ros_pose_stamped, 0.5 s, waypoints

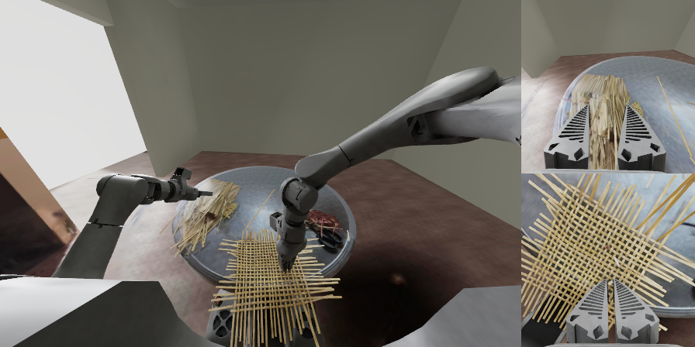R 91 -74 28, 0 0 -100, 57 -82 0, 12. L 394 325 150, 79 -17 -59, -20 -98 0, 80. Base. Camera -243 25 592, 89 1 -46, 1 -100 1
right_pose: {position: {x: 0.0912, y: -0.0738, z: 0.0284}, orientation: {x: 0.954, y: 0.298, z: 0.000, w: 0.001}}
right_gripper: {position: 0.0118}
left_pose: {position: {x: 0.3942, y: 0.3245, z: 0.1502}, orientation: {x: 0.886, y: -0.091, z: 0.453, w: 0.047}}
left_gripper: {position: 0.0796}
base: {forward: 0.0000, left: 0.0000, turn_left: 0.000}

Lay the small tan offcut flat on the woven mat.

right_pose: {position: {x: 0.0920, y: -0.0744, z: 0.0237}, orientation: {x: 0.954, y: 0.301, z: 0.002, w: 0.001}}
right_gripper: {position: 0.0191}
left_pose: {position: {x: 0.3944, y: 0.3248, z: 0.1501}, orientation: {x: 0.886, y: -0.091, z: 0.452, w: 0.047}}
left_gripper: {position: 0.0803}
